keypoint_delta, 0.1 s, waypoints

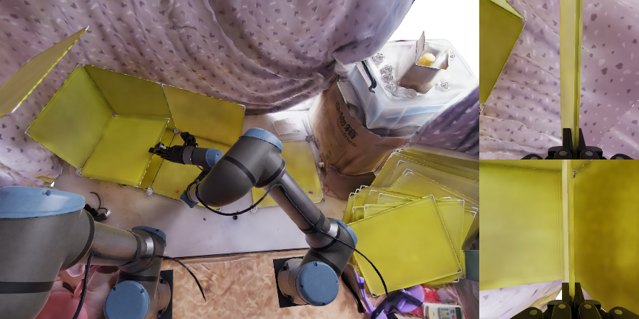R -331 935 467, -92 31 25, 30 95 -8, 5. L -616 530 337, 27 0 96, -48 -87 13, 5. Camera 1098, 5 91 42, 100 -5 0

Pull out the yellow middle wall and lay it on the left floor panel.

R498522509500502500497494500 L500500500501505499497497500
